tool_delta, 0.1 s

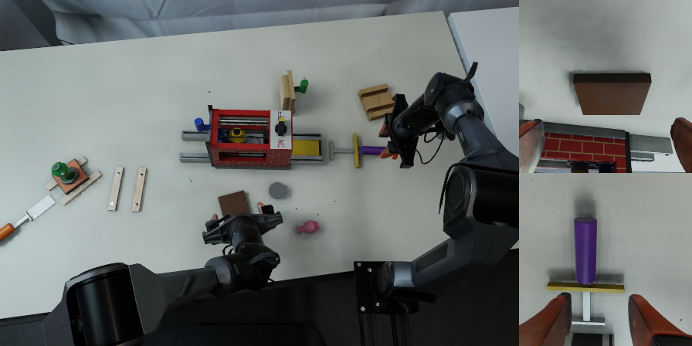R 308 771 342, -14 99 1, -2 0 -100, 35. L -28 813 186, -16 79 59, -96 0 -27, 90. Camera 869, 2 94 33, 100 -2 0

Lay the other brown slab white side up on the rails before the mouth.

R500500500500500500501 L499502521500499500500
